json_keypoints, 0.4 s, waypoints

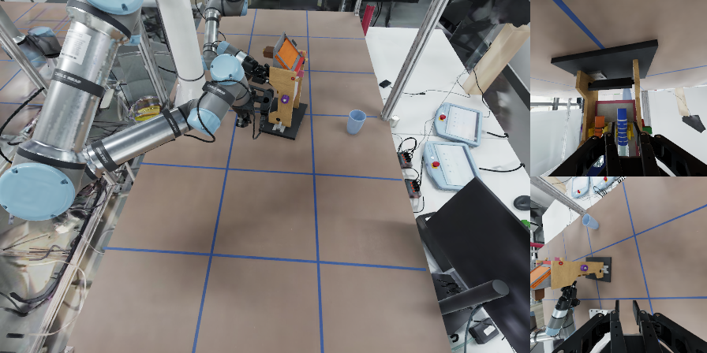R 319 -419 343, 10 44 -89, -20 -87 -45, 29. L 391 28 173, 86 -45 -26, 46 89 0, 36. Camera 414 -1141 1008, -3 58 -82, 100 6 0
{"right": {"points": [306.9, -471.8, 450.0, 324.1, -397.3, 354.2, 314.4, -440.0, 331.9]}, "left": {"points": [288.4, 81.5, 204.1, 404.2, 52.9, 173.2, 378.1, 3.0, 173.0]}}

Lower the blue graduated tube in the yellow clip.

{"right": {"points": [307.0, -472.0, 450.0, 324.1, -397.6, 354.2, 314.5, -439.8, 332.1]}, "left": {"points": [292.8, 78.6, 202.9, 408.8, 50.4, 171.9, 382.5, -0.1, 171.7]}}
